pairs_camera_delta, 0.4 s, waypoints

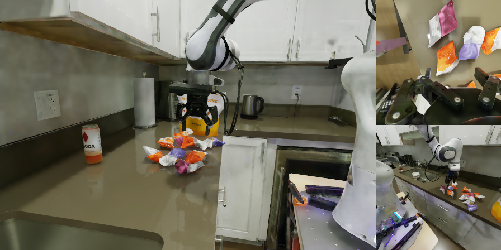R 26 30 745, -5 98 21, -91 -13 40, 88. Camera 307, 2 -98 -22

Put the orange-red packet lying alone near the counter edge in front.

position x=+3 y=+48 z=+29 rotation rx=+0.1 ry=+3.3 rz=-1.1 grip=-1
